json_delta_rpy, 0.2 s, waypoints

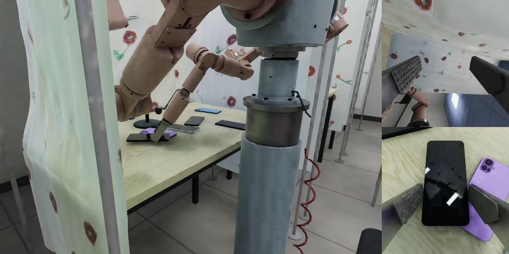R 378 137 25, 41 39 -83, 68 -73 0, 73. L 510 126 479, 37 -92 17, 18 25 95, 82. Camera -259 668 315, 63 -72 -30, -75 -66 0

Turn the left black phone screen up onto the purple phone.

{"right": {"position": {"x": -1.0, "y": -0.7, "z": -2.7}, "rotation": {"roll": -0.4, "pitch": 0.7, "yaw": -0.9}, "grip": 0.38}, "left": {"position": {"x": -0.8, "y": -1.9, "z": -3.5}, "rotation": {"roll": 0.6, "pitch": 0.1, "yaw": 0.0}}}
